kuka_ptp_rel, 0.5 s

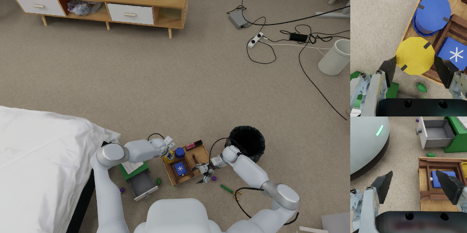R joints -15 39 -41 78 22 16 -68, 360 -115 230, -27 71 -65, 93 37 2, 76. L joints -31 -76 106 -74 -114 29 -7, 537 45 175, 18 -18 -97, -69 -72 0, 62. Camera 46 -5 1562, 50 0 -87, -3 -100 -1

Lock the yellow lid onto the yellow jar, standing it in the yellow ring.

R: GRIP(76.9)
L: PTP_REL {A1 2.63, A2 -0.94, A3 0.33, A4 2.57, A5 0.98, A6 -1.14, A7 0.57}
L: GRIP(21.0)
